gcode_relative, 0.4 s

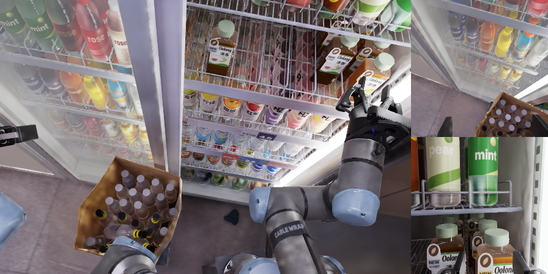R 370 -516 172, 84 -54 -1, -54 -84 0, 54. L 379 278 139, 49 -1 -87, 1 -100 1, 88. Camera 85 -12 695, 38 -16 -91, -19 -98 9

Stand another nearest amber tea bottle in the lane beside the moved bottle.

T1 G91 G1 X-2.4 Y-3.4 Z0.2 A0.0 B0.0 C0.0 S54.5
